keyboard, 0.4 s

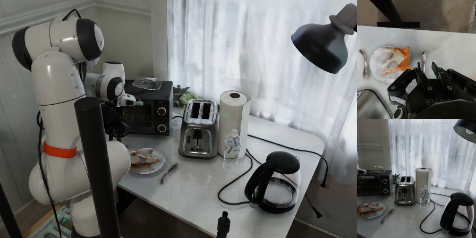R -275 821 1112, -7 99 -13, -86 1 50, 38. Camera 923, 0 54 84, 100 0 0

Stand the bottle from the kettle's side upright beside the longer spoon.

> d80 r69 s14 i4 q4 l2 z50
